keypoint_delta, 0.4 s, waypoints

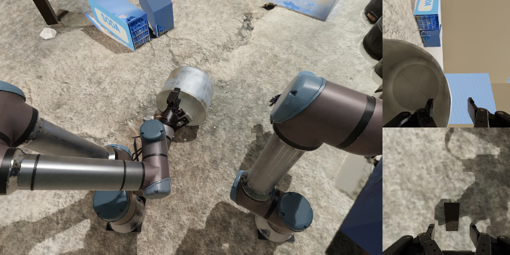R 452 910 568, 1 100 -8, -100 1 2, 62. L -50 687 582, 25 2 97, 1 -100 1, 60. Camera 944, 1 85 53, 100 -1 0

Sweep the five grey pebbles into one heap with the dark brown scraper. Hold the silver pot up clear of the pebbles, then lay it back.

R500516500475501500525500499 L509501529501527500502470501
